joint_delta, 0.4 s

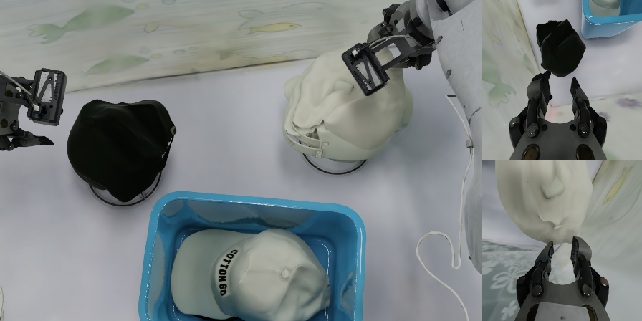R joints 28 -87 -97 -34 -47 -52 -58, 607 -244 265, 9 21 -97, 90 40 17, 35. L joints -28 -71 84 -37 61 -52 78, 548 274 293, -4 -53 -85, -96 25 -12, 36. Camera 193 41 1269, 26 -4 -96, -14 -99 0

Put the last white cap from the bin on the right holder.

R608482455381474643462501 L500500500500500500500501
